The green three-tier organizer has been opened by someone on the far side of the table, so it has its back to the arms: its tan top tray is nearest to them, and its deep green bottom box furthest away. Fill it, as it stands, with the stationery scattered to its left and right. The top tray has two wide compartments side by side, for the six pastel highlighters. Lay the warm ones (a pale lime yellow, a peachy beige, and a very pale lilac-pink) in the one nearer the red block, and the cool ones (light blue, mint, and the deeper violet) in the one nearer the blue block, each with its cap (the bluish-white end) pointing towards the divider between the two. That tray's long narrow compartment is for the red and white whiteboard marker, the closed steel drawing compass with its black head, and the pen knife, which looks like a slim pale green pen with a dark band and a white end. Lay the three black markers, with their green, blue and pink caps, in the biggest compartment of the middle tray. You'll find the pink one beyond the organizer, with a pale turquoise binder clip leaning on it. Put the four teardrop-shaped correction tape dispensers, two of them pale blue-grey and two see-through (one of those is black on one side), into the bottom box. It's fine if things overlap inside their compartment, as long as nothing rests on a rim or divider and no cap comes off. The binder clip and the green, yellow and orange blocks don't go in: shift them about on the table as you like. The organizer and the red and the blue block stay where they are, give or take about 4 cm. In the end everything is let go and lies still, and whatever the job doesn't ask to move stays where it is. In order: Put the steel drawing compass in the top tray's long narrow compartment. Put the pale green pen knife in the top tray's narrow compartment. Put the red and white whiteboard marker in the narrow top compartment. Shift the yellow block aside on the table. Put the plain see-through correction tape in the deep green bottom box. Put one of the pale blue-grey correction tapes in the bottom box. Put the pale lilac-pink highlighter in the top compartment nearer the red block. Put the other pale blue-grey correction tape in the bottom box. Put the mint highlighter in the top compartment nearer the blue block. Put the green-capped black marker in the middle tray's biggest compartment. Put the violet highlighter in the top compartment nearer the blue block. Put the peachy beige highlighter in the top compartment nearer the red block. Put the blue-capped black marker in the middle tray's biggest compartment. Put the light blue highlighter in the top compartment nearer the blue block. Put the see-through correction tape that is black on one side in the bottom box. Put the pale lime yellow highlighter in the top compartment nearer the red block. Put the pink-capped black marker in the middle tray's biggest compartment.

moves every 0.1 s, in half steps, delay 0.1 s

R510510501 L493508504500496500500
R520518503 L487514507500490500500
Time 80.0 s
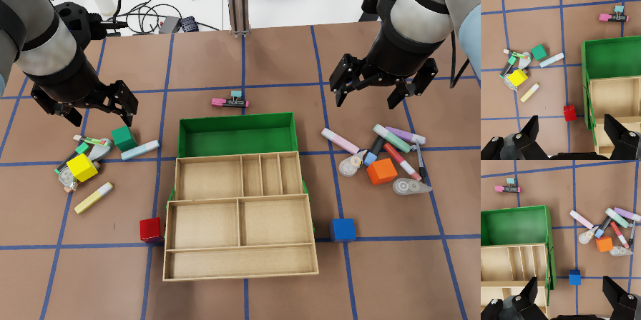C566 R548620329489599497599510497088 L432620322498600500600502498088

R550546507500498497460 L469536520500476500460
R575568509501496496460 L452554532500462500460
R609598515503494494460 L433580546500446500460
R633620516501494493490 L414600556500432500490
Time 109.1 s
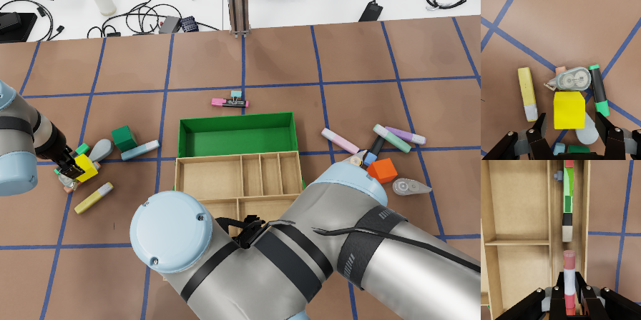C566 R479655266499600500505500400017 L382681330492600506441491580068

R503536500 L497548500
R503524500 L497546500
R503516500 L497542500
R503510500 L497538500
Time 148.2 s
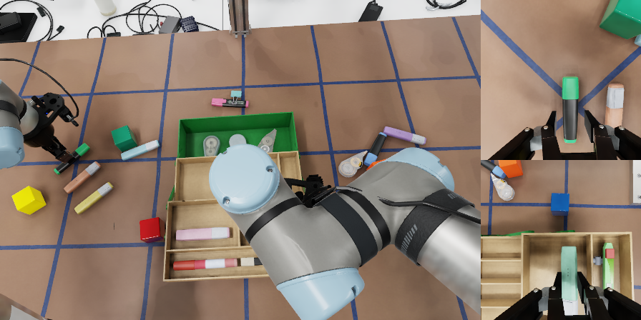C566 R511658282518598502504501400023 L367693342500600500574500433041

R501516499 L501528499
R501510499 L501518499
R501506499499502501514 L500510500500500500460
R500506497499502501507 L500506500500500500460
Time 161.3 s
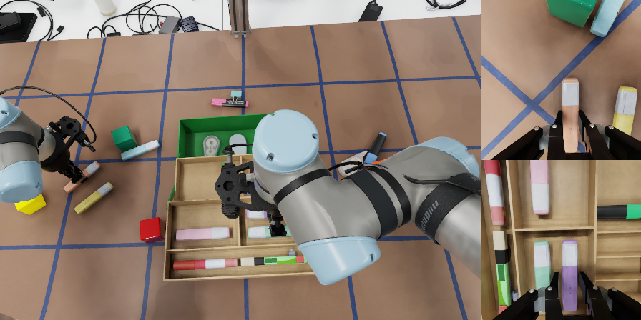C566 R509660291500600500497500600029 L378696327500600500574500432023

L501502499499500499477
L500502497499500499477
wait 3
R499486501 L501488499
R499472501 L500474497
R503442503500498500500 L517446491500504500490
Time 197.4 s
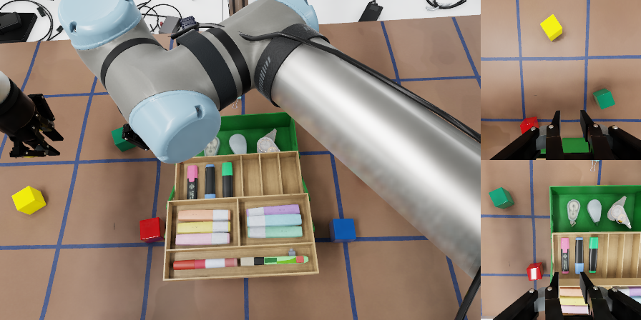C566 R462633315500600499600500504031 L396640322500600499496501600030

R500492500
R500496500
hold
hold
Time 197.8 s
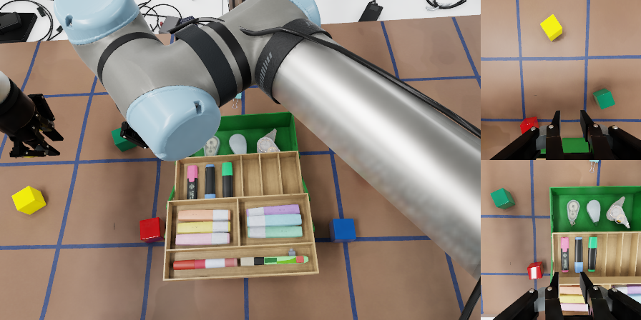C566 R462632315500600499600500504031 L396640322500600499496501600030

hold
hold
hold
hold
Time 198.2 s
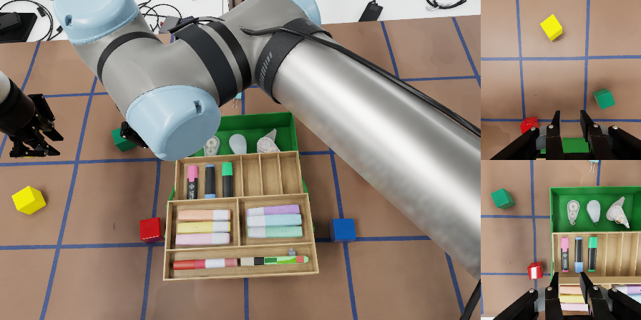C566 R462632315500600500600500504031 L396640322500600499496501600030

hold
hold
hold
hold
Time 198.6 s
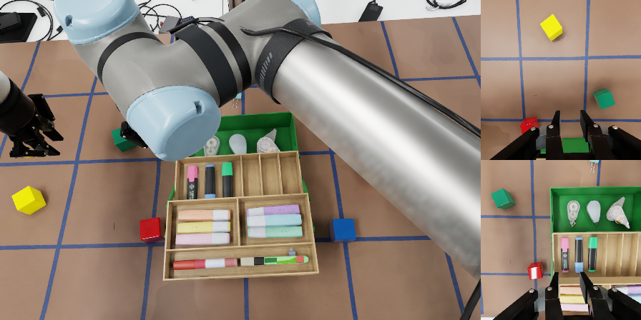C566 R462632315500600500600500504031 L396640322500600499496501600030

hold
hold
hold
hold
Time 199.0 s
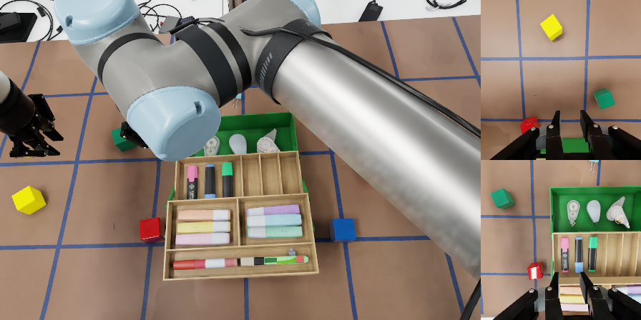C566 R462632315500600500600500504031 L396640322500600499496501600030

done
